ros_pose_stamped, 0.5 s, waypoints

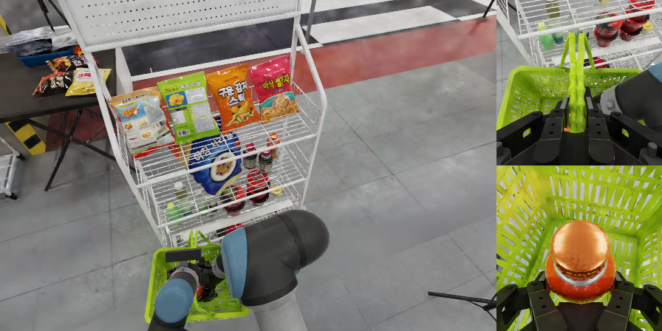R 529 63 531, 1 61 -80, 100 -1 0, 62. L 521 47 770, 56 -15 -81, -25 -97 1, 19. Camera 149 -1 1634, 62 -22 -76, -34 -94 0
right_pose: {position: {x: 0.5291, y: 0.0626, z: 0.5309}, orientation: {x: -0.675, y: -0.665, z: -0.226, w: 0.226}}
right_gripper: {position: 0.0623}
left_pose: {position: {x: 0.5209, y: 0.0470, z: 0.7697}, orientation: {x: 0.945, y: -0.117, z: 0.304, w: 0.044}}
left_gripper: {position: 0.0193}

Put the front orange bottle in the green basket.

right_pose: {position: {x: 0.5462, y: 0.1273, z: 0.5269}, orientation: {x: -0.674, y: -0.666, z: -0.227, w: 0.225}}
right_gripper: {position: 0.0225}
left_pose: {position: {x: 0.5208, y: 0.0472, z: 0.7694}, orientation: {x: 0.945, y: -0.117, z: 0.303, w: 0.043}}
left_gripper: {position: 0.0003}
